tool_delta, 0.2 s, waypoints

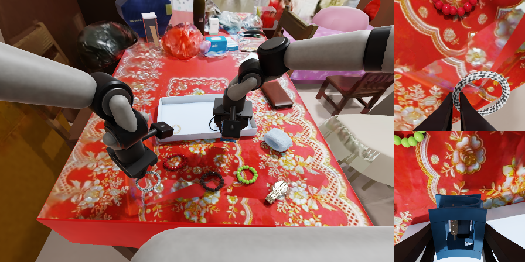R 94 418 410, 0 100 1, -99 0 17, 44. L -144 421 260, 0 100 3, 75 2 -66, 7. Base. Camera 493, 0 72 70, 100 1 0

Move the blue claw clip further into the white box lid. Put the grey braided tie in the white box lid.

R500500499500500500491 L499502500499500500497 B500500500
